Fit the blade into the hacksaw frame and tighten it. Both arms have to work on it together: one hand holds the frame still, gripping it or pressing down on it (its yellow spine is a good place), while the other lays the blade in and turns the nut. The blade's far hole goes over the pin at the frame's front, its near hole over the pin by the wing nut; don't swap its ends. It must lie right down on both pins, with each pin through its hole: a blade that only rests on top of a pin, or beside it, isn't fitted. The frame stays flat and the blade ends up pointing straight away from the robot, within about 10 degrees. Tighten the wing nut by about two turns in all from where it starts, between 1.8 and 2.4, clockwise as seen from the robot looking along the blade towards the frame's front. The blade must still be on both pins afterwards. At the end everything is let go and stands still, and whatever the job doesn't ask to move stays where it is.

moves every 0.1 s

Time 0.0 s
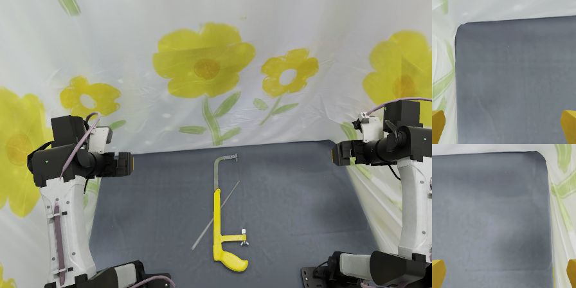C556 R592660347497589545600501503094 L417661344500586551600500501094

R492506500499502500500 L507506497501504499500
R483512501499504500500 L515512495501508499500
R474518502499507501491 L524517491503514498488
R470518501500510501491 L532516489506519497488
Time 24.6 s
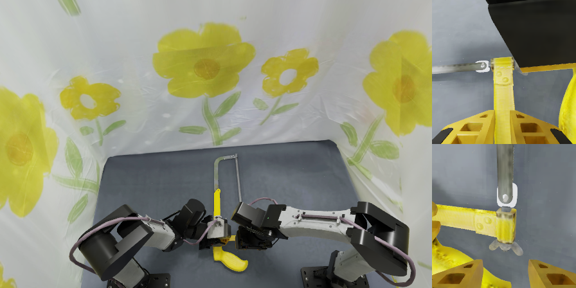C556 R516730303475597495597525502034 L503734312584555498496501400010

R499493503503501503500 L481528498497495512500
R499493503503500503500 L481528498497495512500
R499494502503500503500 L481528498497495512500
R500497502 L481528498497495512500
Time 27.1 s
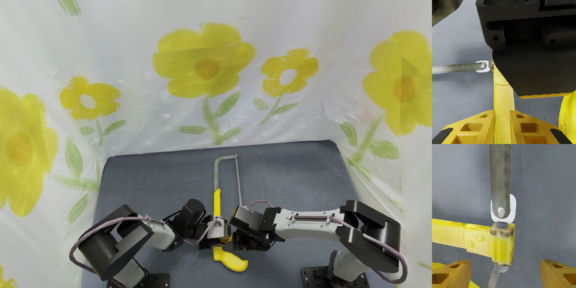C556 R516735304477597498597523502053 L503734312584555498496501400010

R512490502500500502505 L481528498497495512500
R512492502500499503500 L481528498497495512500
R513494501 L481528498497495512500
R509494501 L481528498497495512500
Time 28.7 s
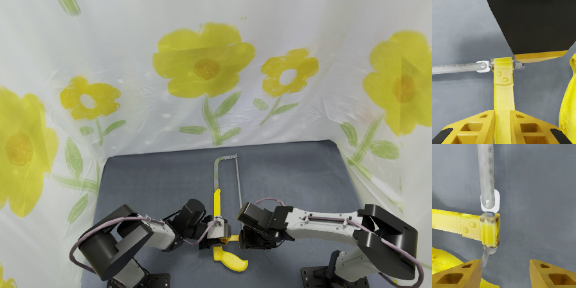C556 R519731304472596498596528503027 L503734312584555497496501400010

R501501501500501500472 L481528498497495512500
R503503501500501498490 L481528498497495512500
R503503501 L481528498497495512500
R502503502 L481528497497495512500
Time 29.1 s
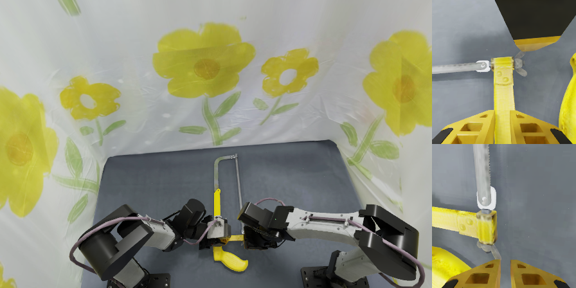C556 R520731304473596497596527503006 L503734312584555497496501400010

R500502502 L481528498497495512500
R500502501 L481528498497495512500
R499505500 L481528498497495512500
R498508500500500499500 L481528498497495512500
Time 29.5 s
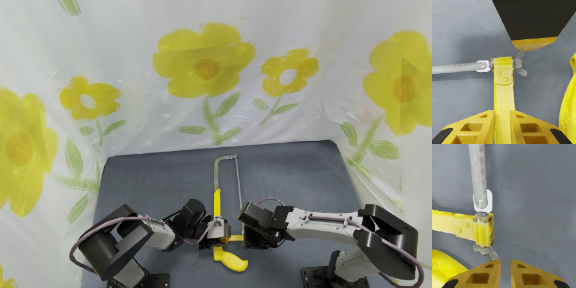C556 R521732304474597498597526503006 L503734312584555497496501400010

R499501500500500500509 L481528498497495512500
R499491500500500502509 L481528498497495512500
R494485500500500504519 L481528498497495512500
R488481501501500505515 L481528498497495512500
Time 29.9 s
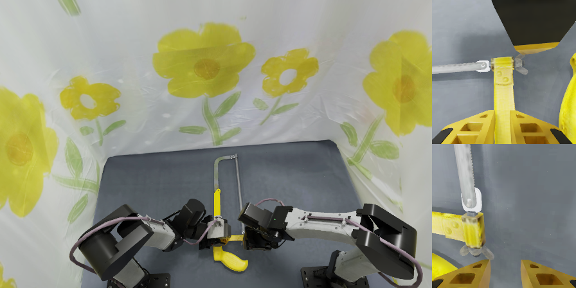C556 R522733304476597497597524502025 L503734312584555497496501400010

R483482501501500505509 L481528498497495512500
R480483502501500505500 L481528498497495512500
R478485502501500505500 L481528497497495512500
R480489500501499504500 L481528497497495512500
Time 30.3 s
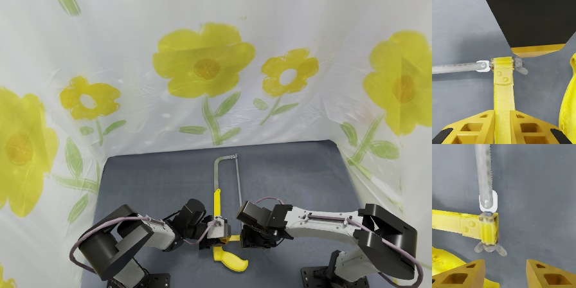C556 R520730305475597497597525502031 L503734312584555497496501400010

R484491500501499503500 L481528498497495512500
R487492500501500503500 L481528498497495512500
R487491501501500503500 L481528498497495512500
R487491500501500503500 L481528497497495512500
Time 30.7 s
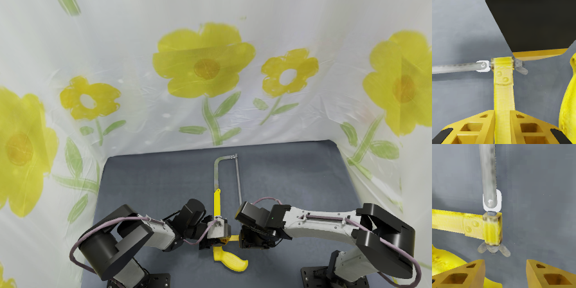C556 R519731305475597497597525501031 L503734312584555497496501400010

R487491500501499503500 L481528498497495512500
R488491500501499503500 L481528498497495512500
R491493501 L481528498497495512500
R495496500 L481528498497495512500
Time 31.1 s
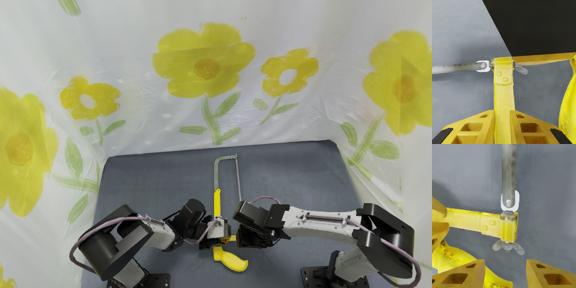C556 R516729305473596498596527502031 L503734312584555497496501400010

R498499499 L481528498497495512500
L481528498497495512500
L481528498497495512500
L481528498497495512500
R498506500 L481528498497495512500
R497511499500500498500 L481528497497495512500
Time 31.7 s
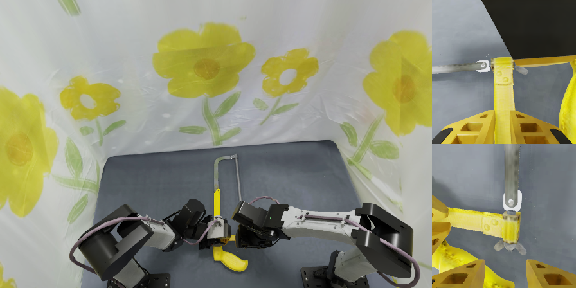C556 R516729305474596498596526502031 L503734312584555497496501400010

R496516499 L481528498497495512500
R495517500500500498500 L481528497497495512500
R496514502 L481528498497495512500
R498512501501500498500 L481528498497495512500
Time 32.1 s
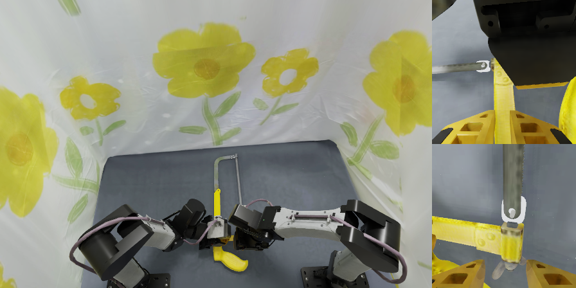C556 R515734304476597497597524502031 L503734312584555497496501400010

R498506501501500499495 L481528498497495512500
R498502502501500500495 L481528498497495512500
R498500503 L481528498497495512500
R497500503 L481528498497495512500
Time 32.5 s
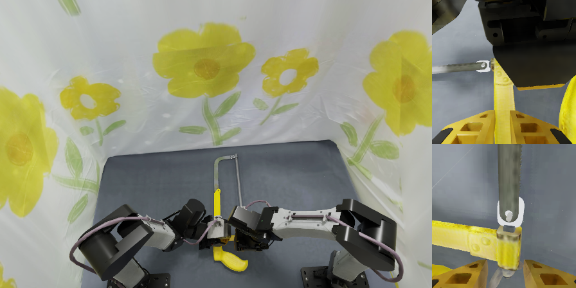C556 R515736304478597496597522502027 L503734312584555497496501400010

R497499503 L481528497497495512500
R497499503 L481528498497495512500
R500499503502501500517 L481528498497495512500
R503498503502501499517 L481528498497495512500
R509494502501500499518 L481528497497495512500
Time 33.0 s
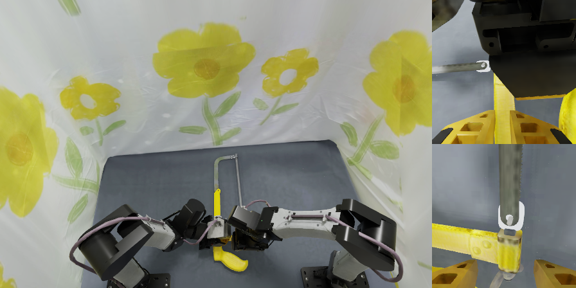C556 R515736304478598498598522502045 L503734312584555497496501400010

R514490501500500500510 L481528498497495512500
R515489501500500502509 L481528498497495512500
R514490501500500504505 L481528498497495512500
R517496499499499503500 L481528498497495512500
